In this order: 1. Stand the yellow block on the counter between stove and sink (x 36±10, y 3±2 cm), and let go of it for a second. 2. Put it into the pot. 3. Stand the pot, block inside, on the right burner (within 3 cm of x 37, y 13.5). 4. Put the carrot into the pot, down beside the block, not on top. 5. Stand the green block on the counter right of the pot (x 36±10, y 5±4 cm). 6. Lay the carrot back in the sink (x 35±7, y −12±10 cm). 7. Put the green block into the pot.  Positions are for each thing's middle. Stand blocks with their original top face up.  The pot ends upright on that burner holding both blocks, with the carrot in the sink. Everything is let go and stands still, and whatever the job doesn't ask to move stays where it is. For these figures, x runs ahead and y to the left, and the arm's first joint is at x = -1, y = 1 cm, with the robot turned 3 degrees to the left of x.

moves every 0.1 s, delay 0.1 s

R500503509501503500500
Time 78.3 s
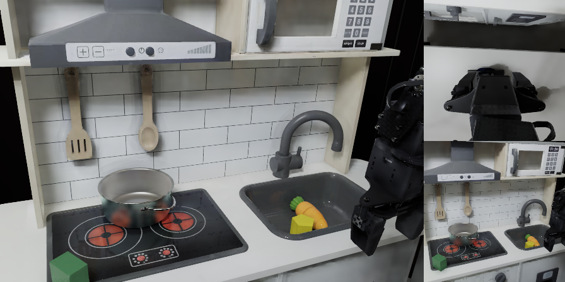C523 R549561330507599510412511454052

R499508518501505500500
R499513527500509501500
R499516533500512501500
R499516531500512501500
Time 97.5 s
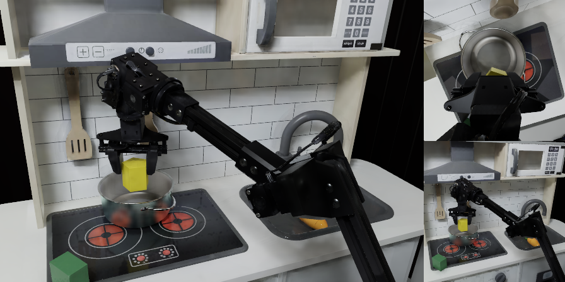C523 R475568378505597522401507492037

R493510496
R495506496
R496505496
R497504497
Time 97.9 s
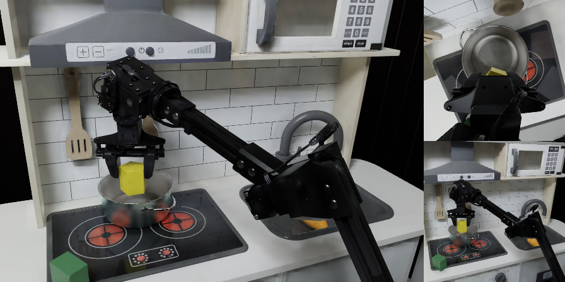C523 R474570377506598521401508491037

R497504498
R496504497
R497503498
R497503497
R497504497
R497503498
R496504497
R497503497
R496503497
R497503497
R497504497
R497503497
R499509500
R501514502501501500490
R501518501
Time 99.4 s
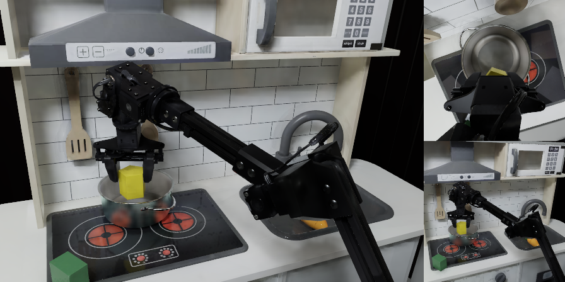C523 R474574378506598521401508491037

R501517499
R500514498
R500512498501501500490
R499509498
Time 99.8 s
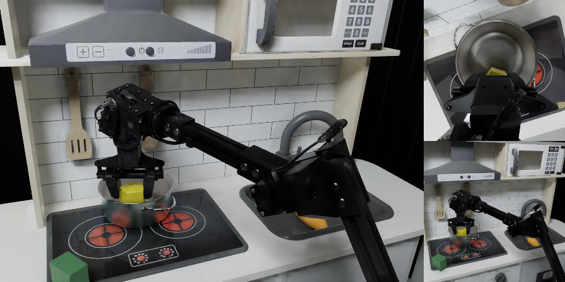C523 R474580378506598521401508491037

R499508498
R499509499
R499506498
R499506498
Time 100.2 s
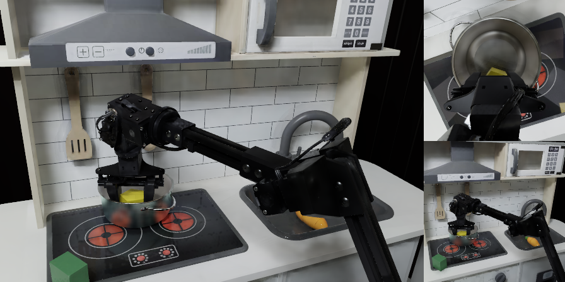C523 R474582378506598521401508491037

R499507498
R499507498
R499504498
R499504498
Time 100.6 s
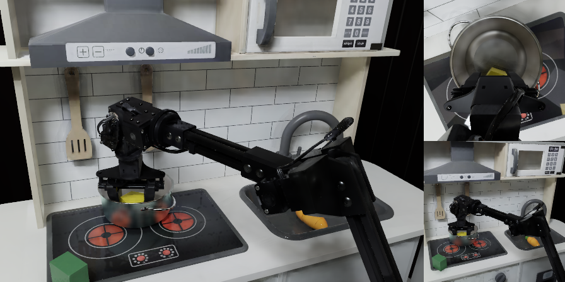C523 R474583378505597522401507491037

R499503498
R499503498
R499503498
R499504498
R499504498
R499504498
R499504498
R499503498
R499504498
R500504499
R499504498
R499504498500500499514
R499503498500500499506
R499505498500500499505
R499504498
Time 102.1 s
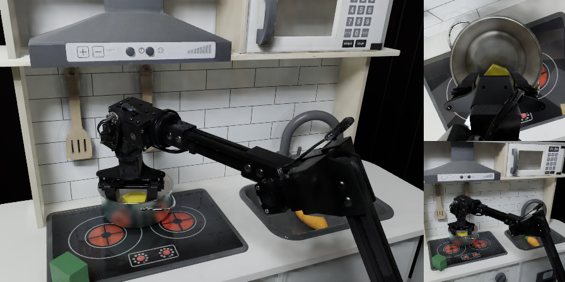C523 R474583378505597522401507491044

R499504498
R499503498
R499503498
R500491498
R499479499
R507473500501495502500
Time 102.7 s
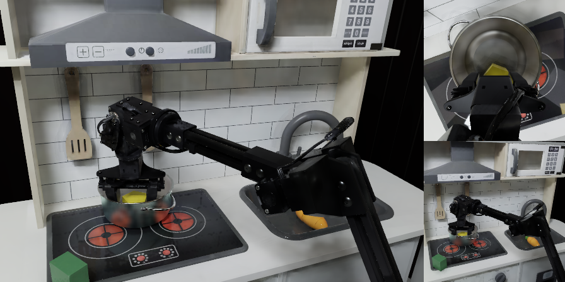C523 R474579378505597522401507493044

R515474502501490504500
R517481505501489505482
R515491508501491506482
R513499507500491505489
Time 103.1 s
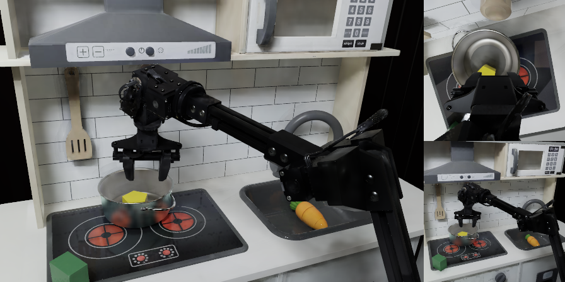C523 R480572380497597525402502479027

R513499508500491504500
R510501510500491504500
R506505511500492504500
R504507510499494503500
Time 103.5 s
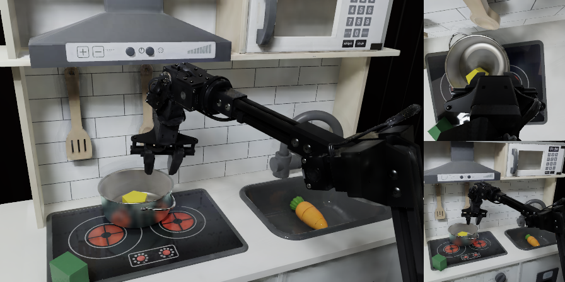C523 R484571385487596524406496467026

R503506508499495502500
R502506506499496501500
R500507505500497501500
R498508504500497501500
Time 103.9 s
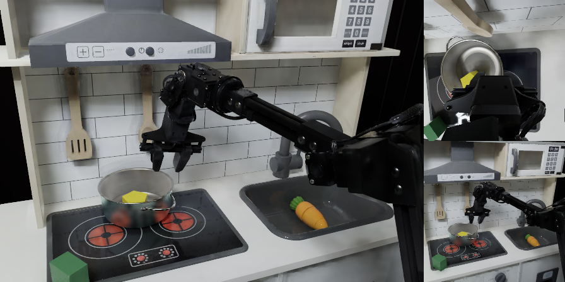C523 R486571387482595524408492462026

R498509504499496501500
R499510504499496500500
R499509502
R498506500
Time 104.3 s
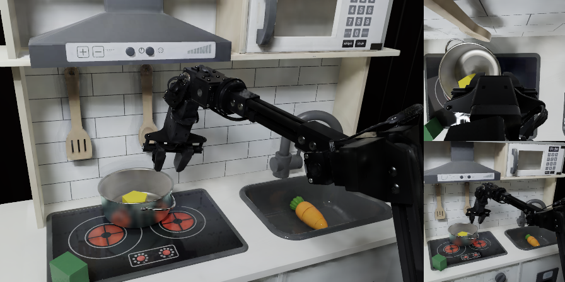C523 R486572389481595523409492459026

R497505499
R497505499
R497505499
R498505499
R497505498
R498505499
R497506499
R497505498
R497505498
R497505498
R497505499
R498504499
R497505499
R497507498501499501500
R496509498503500502500
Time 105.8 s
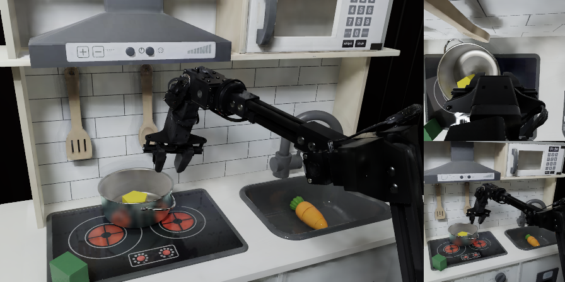C523 R486573390480595525409491459026

R497509497505500501500
R497507497507500502500
R496509497507500502500
R497514496505500501500
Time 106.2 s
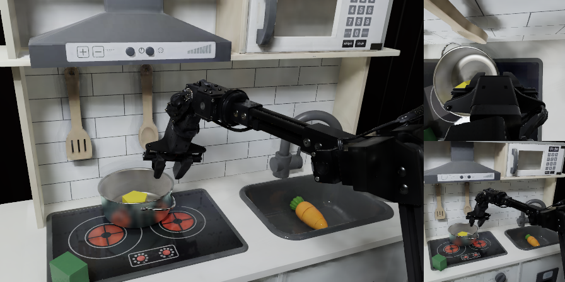C523 R486577391476592532409491460026

R497519495
R497521495
R497518496
R497516497
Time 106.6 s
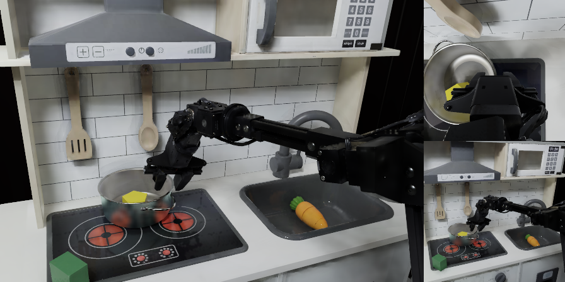C523 R486583391475591534409491460026

R497511496
R498507496
R497505496500500499475
R497505497500500499475
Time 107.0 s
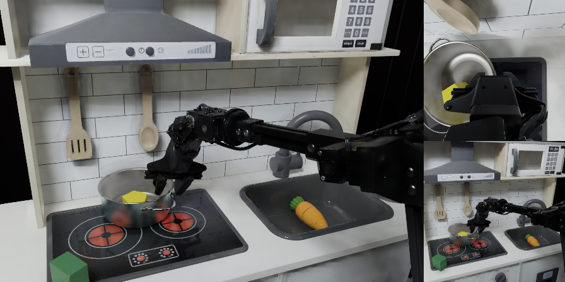C523 R486584391476590535409491460013

R497504497500499499488
R498504496499499499494
R497504496499499499494
R497505496500499499494
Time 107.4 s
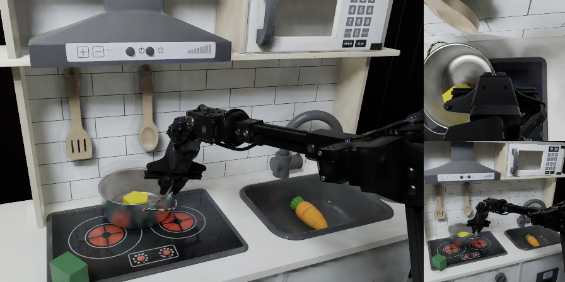C523 R486584391475590535409490461007

R499495496
R501484496
R508482493
R516479492
R523483489
R526492489
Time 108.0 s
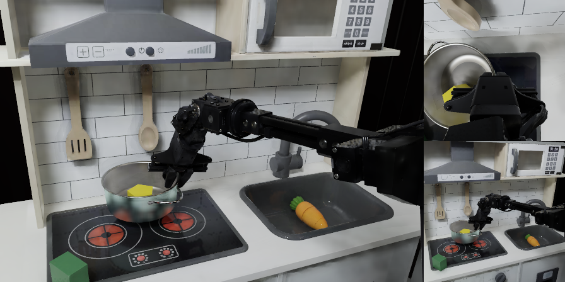C523 R491578387477591535409492460007

R518497493
R512499494501500502494
R511504493
R513505493
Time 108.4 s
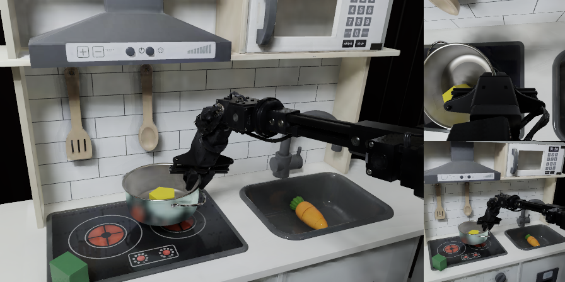C523 R498579385478591534409493460007

R508502496
R504502497
R503505498
R503505497
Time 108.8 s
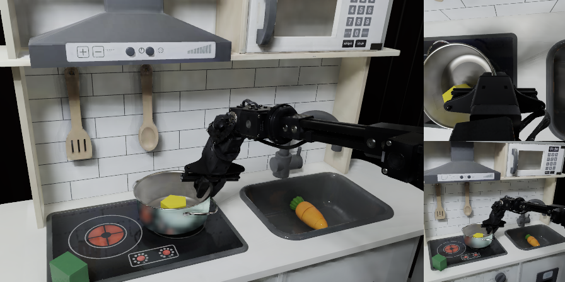C523 R502581384477591535409493460007

R502506497
R500503498
R499504498
R499505498
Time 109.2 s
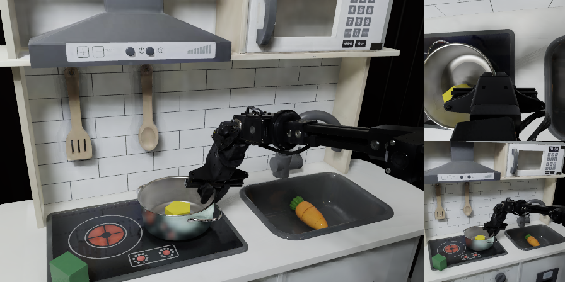C523 R503583383477591535409492460007

R499505498
R499503498
R499502498
R498502498
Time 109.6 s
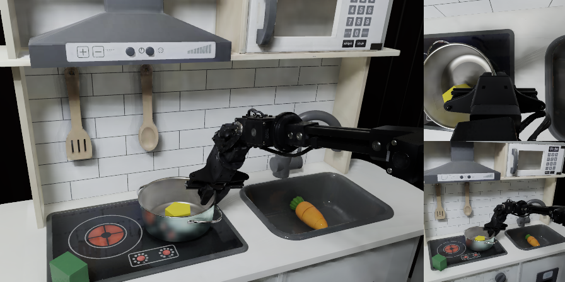C523 R503584383477591535408492461007

R498502498
R498502498
R498502498
R499502498
R498503498
R498502498
R498502498
R498502498
R498502498
R498502498
R499502498500499500528
R499502499500499500528
R500501499500500500521
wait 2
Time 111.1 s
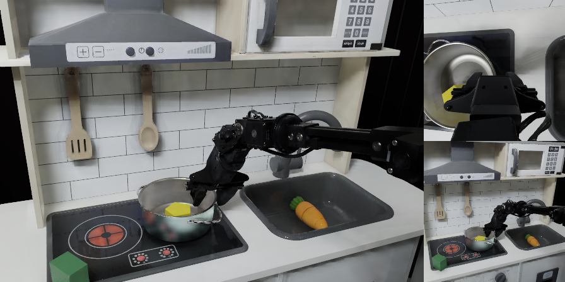C523 R503584383477591535409492460034

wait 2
R499487500
R500475500
R505466504499499499500
R511463508499499498500
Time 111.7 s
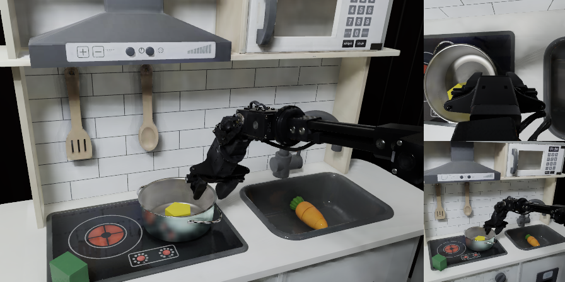C523 R503577383477591534409492459034

R523476513498499496500
R532490517497499494500
R529497516496501495500
R528504516496500494518
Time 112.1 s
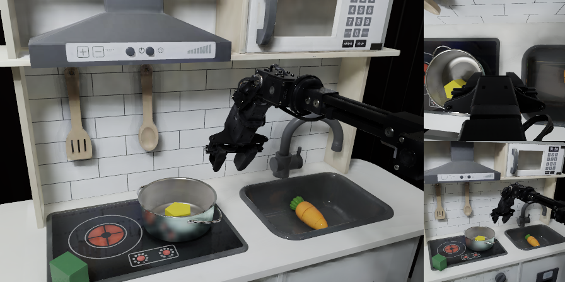C523 R513569388482593532409497458034

R530512517496499493518
R533515518495499492511
R525511514496500494500
R524514513496500495500
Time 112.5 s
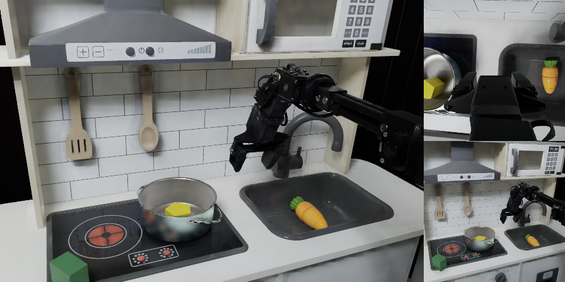C523 R523573393488596527410501456051

R527517514496498494500
R532520516496498493500
R524515512497500494500
R524516511496500494500
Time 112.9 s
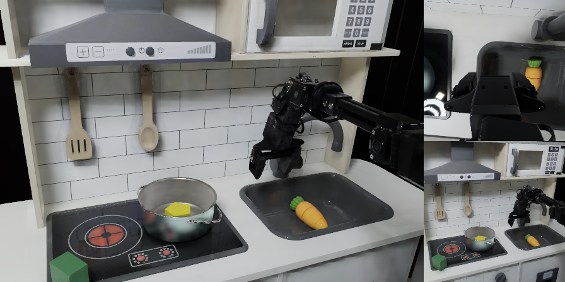C523 R533578398495597523412506454051

R527519513496498493500
R530523515496499493500
R523519511496499495500
R519517509497499495500
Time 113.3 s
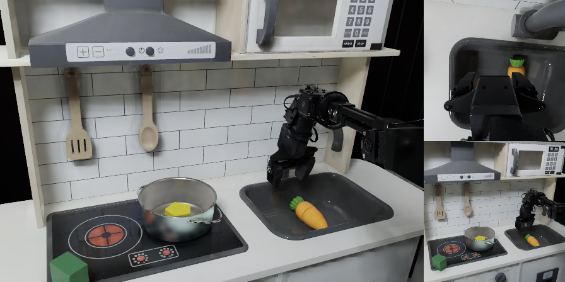C523 R542585403502598519414511451051

R516514508498499495500
R515513507498499496500
R513511507499499497500
R511508506499499497500
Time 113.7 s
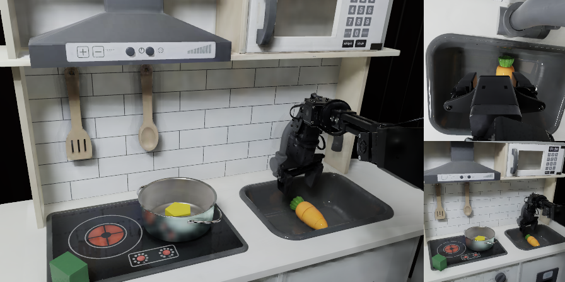C523 R547589404506598516415514449051

R508506504
R507506503
R507507503499500498500
R508507504
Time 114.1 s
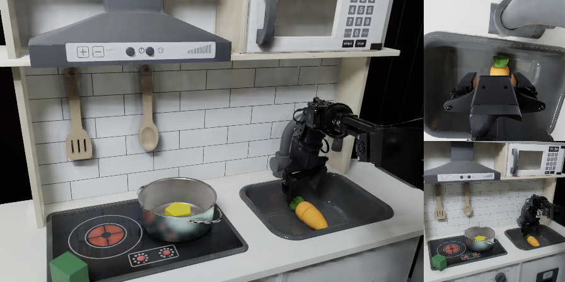C523 R549591405508598516416515449051

R507508504
R506506504499499498500
R504504503
R503502501
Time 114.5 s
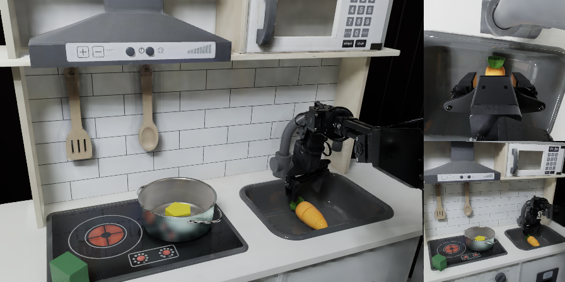C523 R551593406509598515416516448051

R502502501
R502502501
R502502500
R502502500
R502501500
R502501500
R502502500
R502502501
R502502501
R502502500
R502502500
R502501501
R502510499499501500500
R502519497498501501500
R501524498
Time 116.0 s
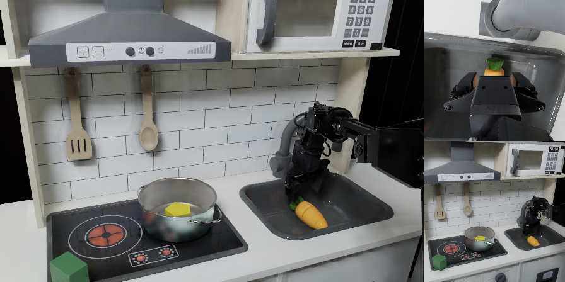C523 R551595407509598516416516448051

R502526498
R501521499
R501517499
R500510499
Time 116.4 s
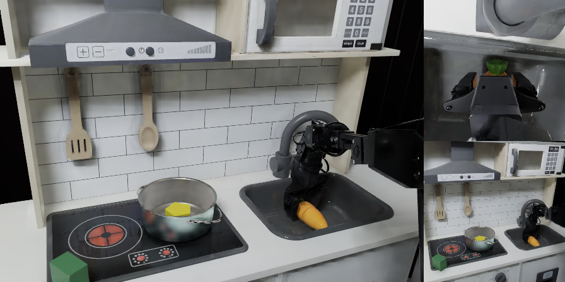C523 R551602407509598516416516448051

R501506498
R500503500499501500460
R500502500499501500460
R501502500499500500462
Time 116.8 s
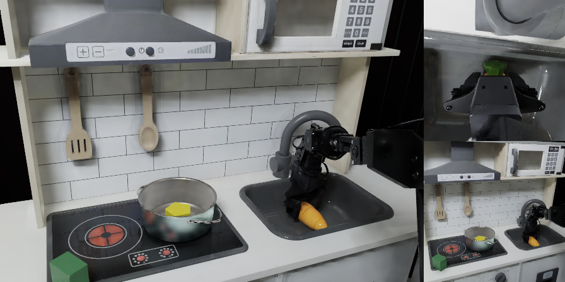C523 R551603406509598515416516448034

R501502500499500500466
R502503500499501500467
R501502500500501500467
R498492498499500500490
R494482497
R482473493500497499490
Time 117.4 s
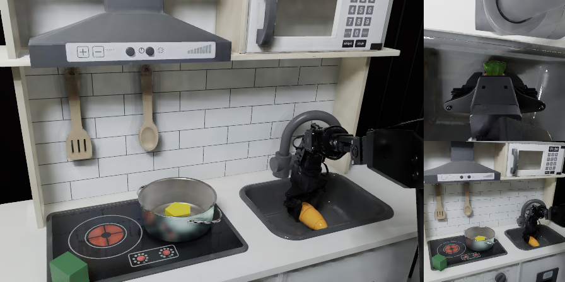C523 R551602405509599512416514448034

R471465490502494499490
R460462486502492500490
R455464484502492500490
R459470485502493500490
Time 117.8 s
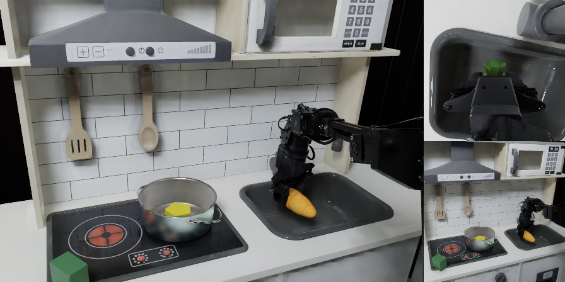C523 R538590400508599514421514440034

R464476486501493500490
R468479487501494499490
R468480487501495499490
R467481487501494499490
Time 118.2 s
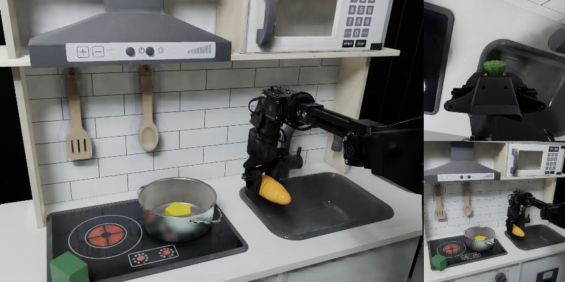C523 R525582395507599515427515434034

R467481487501494500490
R467482486501494500490
R466484486501494499490
R466484486501494499490
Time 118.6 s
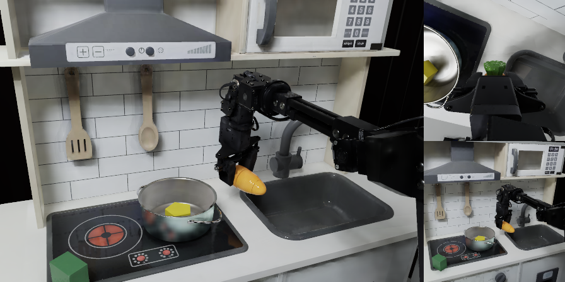C523 R513575391506598516433516427034

R466488486500494499490
R467490486500494499490
R469495487500495499490
R478497491500497499490
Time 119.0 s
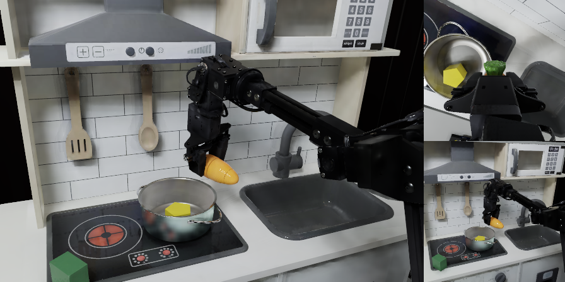C523 R500569386504598518440517422034

R483501493500497499490
R485504493
R486504494500499499490
R487503495500498499490
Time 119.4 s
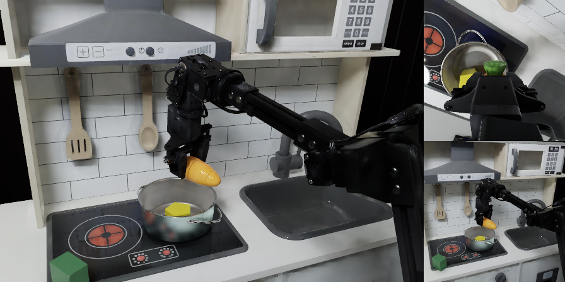C523 R495570383503598518443517420034

R490502496
R494501497
R496504498
R497507499500500499490
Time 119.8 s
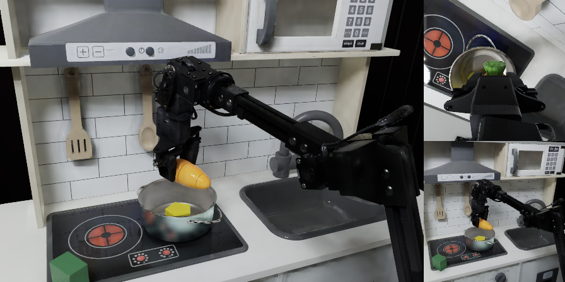C523 R492570382503598518444517419034

R497509499
R498508499
R499505500
R499503500
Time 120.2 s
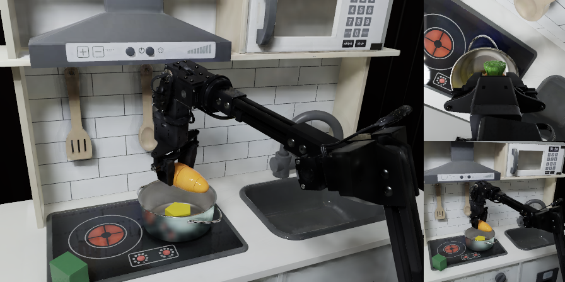C523 R491572382503598518445517418034

R500502500
hold
R499502500
hold
R499503500502499498490
R499504500503498497490
R498506500504497497490
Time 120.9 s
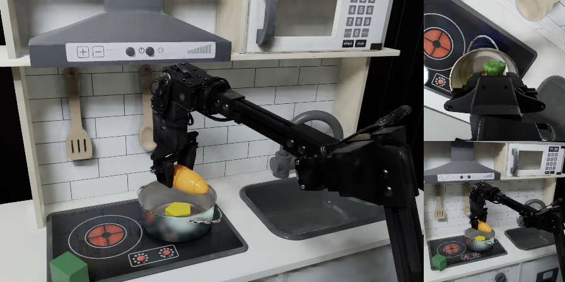C523 R491573382505598520446519418034

R497507500505496497490
R497509499505496496490
R497509498505495496490
R498512498504496498490
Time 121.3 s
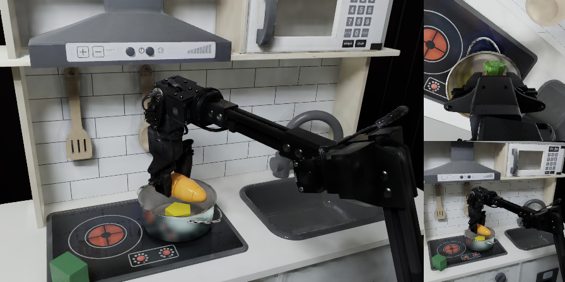C523 R490577382509596526450527417034

R499515499503497499490
R500512499
R499509499
R499508499
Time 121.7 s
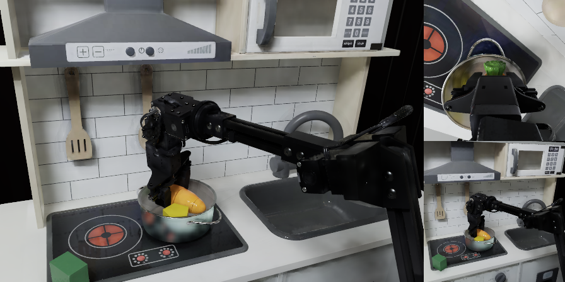C523 R490582382508595529453529417034

R500509499
R500508500
R499505499
R500505500
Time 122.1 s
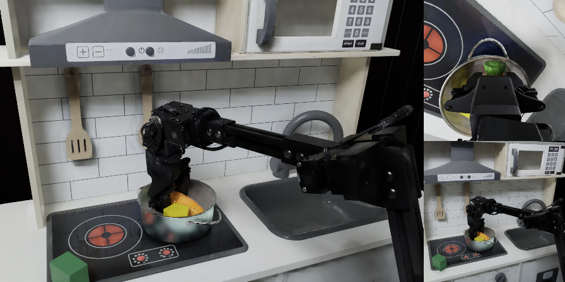C523 R490585382508595529454529416034

R499508499
R500507500
R500505500
R500503500
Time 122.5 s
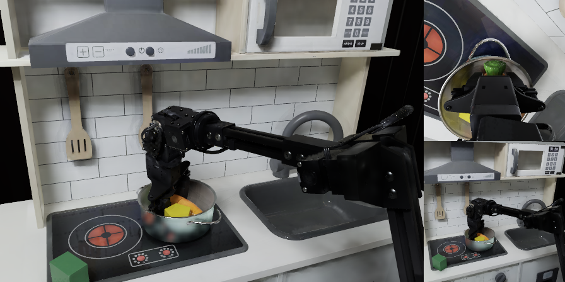C523 R490586382508595530454530416034

R500502500
hold
R500502500
hold
R500502500
hold
R500502500
R500502500
hold
R499500500500500500514
R500500499500500500507
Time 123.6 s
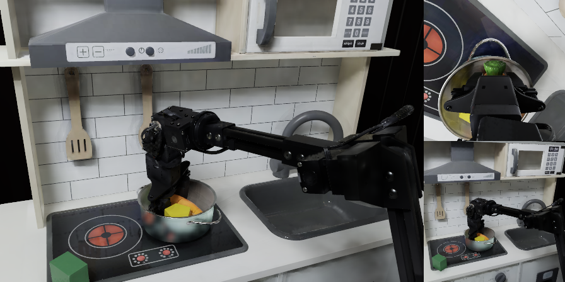C523 R490586382508595530454530416034

R499500499500501500505
hold
hold
hold
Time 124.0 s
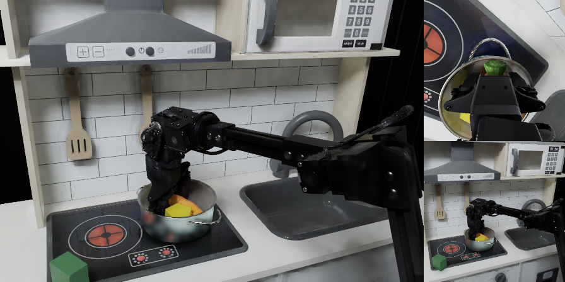C523 R490586382508595530454530417040

hold
R500490500
R500479500
R495469495499500500500
R492463490
R483467477496500501500
